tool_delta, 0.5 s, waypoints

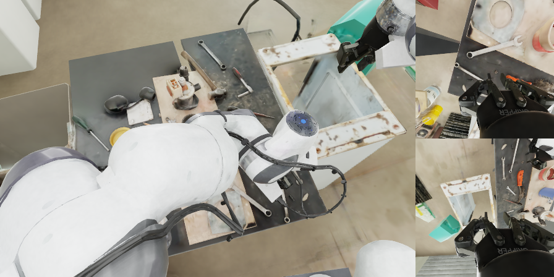R 377 508 474, 0 99 17, -99 2 -11, 49. L 193 790 264, 0 100 -2, -60 2 80, 33. Camera 843, 0 89 46, 100 0 0

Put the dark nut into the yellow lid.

R502501500499499500499 L495504507498499499499
